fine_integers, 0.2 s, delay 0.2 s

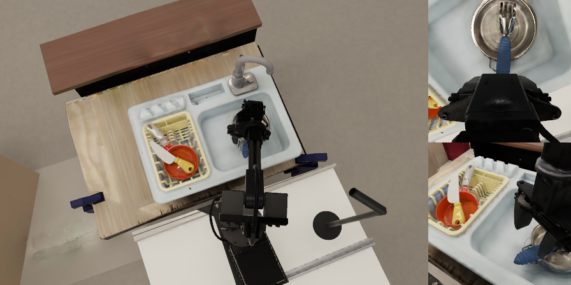R 184 -94 94, -10 6 -99, -53 -85 0, 45. Camera -36 81 1001, 26 -10 -96, -38 -92 0
18370,-9352,9421,-29883,8570,1725,4503

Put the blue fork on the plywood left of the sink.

18406,-10168,8043,-29589,9396,1795,4444
